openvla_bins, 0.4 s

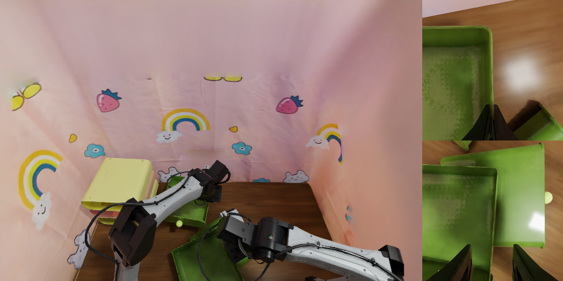R 73 339 647, -23 46 86, 87 -30 39, 37. L -5 238 851, 8 43 90, 98 11 -14, 3. Camera 878, 2 -69 -72

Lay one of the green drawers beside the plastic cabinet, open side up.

124 142 138 134 141 124 94 121 135 145 127 117 119 0
